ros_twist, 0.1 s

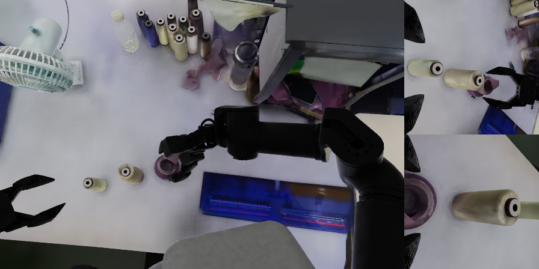R 307 172 52, -28 61 -74, 91 42 0, 80. L 195 430 182, 44 -63 -64, -82 -57 0, 69. Camera 182 38 980, 25 2 -97, 8 -100 0

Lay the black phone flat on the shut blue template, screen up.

right_twist: {linear: {x: -0.005, y: -0.041, z: 0.161}, angular: {x: 0.01, y: -0.04, z: 0.01}}
right_gripper: {position: 0.080}
left_twist: {linear: {x: 0.000, y: 0.000, z: 0.000}, angular: {x: 0.00, y: 0.00, z: 0.00}}
left_gripper: {position: 0.070}
